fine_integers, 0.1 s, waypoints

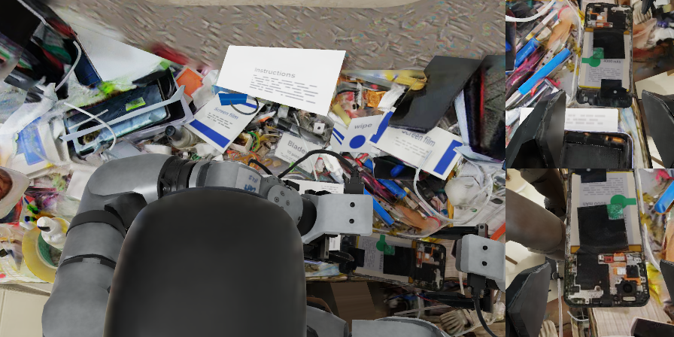R 133 -279 32, 13 71 -69, 99 -16 3, 80. L 162 -142 86, -4 -71 -71, -100 8 -2, 57. Camera 9 -14 758, 35 1 -94, 3 -100 0
13270,-27850,3210,-18991,-16390,-8418,7980,16225,-14232,8640,16794,-18291,7233,5725

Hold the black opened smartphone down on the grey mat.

13307,-27829,3233,-18975,-16398,-8382,7980,15293,-17801,6386,16796,-18259,7425,5724
